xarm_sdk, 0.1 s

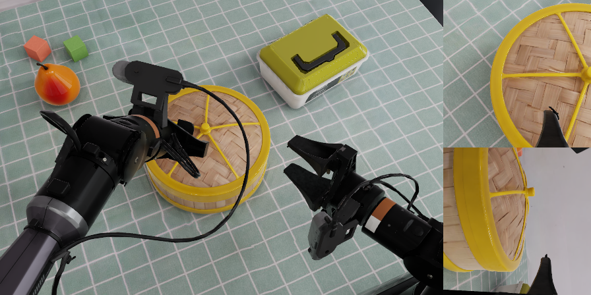R 251 -194 162, 91 38 -14, 18 -8 98, 55. L 366 -45 175, 45 -42 -79, -67 -74 1, 41. Camera 0 41 772, 45 -21 -87, -42 -91 0
right.set_servo_cartesian([251.3, -194.0, 162.0, 98.0, -7.9, 111.5])
right.set_gripper_position(470)
left.set_servo_cartesian([365.7, -44.8, 174.8, 179.6, -38.0, -42.1])
left.set_gripper_position(348)

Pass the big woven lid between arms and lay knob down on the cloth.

right.set_servo_cartesian([254.4, -184.4, 167.7, 96.4, -3.9, 113.6])
right.set_gripper_position(458)
left.set_servo_cartesian([364.7, -62.0, 166.9, 179.6, -37.3, -44.1])
left.set_gripper_position(341)
